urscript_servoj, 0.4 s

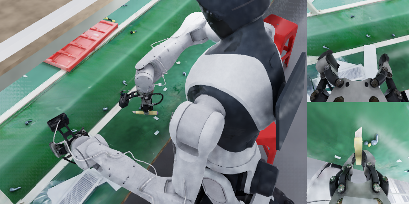R joints -4 -74 -16 -88 5 43 65, 358 -24 45, 0 0 -100, 51 -86 0, 18. L joints 87 -75 -113 -117 58 -25 -64, 463 358 192, 80 -19 -57, -24 -97 -1, 120. Camera -159 694 1102, 37 -56 -74, -83 -55 0
servoj([-0.0746, -1.2829, -0.2874, -1.5341, 0.0834, 0.7535, 1.1378]) # right
rq_move(217) # right
servoj([1.5189, -1.3027, -1.9637, -2.0341, 1.0090, -0.4325, -1.1155]) # left
rq_move(0) # left

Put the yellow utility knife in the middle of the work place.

servoj([-0.0431, -1.1232, -0.3282, -1.6923, 0.0541, 0.6982, 1.1257]) # right
rq_move(255) # right
